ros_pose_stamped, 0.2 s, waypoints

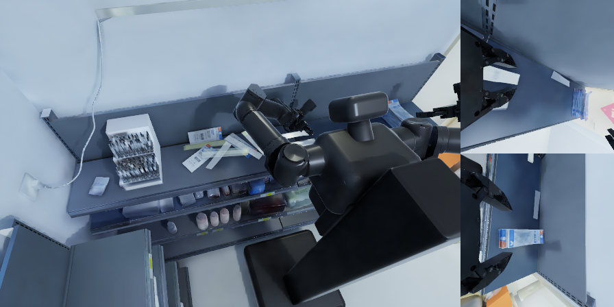R 282 -679 178, 69 4 -72, 5 -100 -1, 103. L 435 -148 29, 18 -68 -71, -97 -26 0, 58. Camera -367 512 1027, 59 -14 -80, -23 -97 0
right_pose: {position: {x: 0.2825, y: -0.6792, z: 0.1779}, orientation: {x: -0.927, y: -0.024, z: -0.374, w: 0.014}}
right_gripper: {position: 0.1030}
left_pose: {position: {x: 0.4354, y: -0.1483, z: 0.0290}, orientation: {x: 0.734, y: -0.563, z: 0.301, w: 0.231}}
left_gripper: {position: 0.0577}

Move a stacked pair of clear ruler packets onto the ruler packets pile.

right_pose: {position: {x: 0.2824, y: -0.6791, z: 0.1777}, orientation: {x: -0.927, y: -0.024, z: -0.373, w: 0.013}}
right_gripper: {position: 0.1028}
left_pose: {position: {x: 0.4352, y: -0.1451, z: 0.0560}, orientation: {x: 0.734, y: -0.563, z: 0.301, w: 0.232}}
left_gripper: {position: 0.0983}
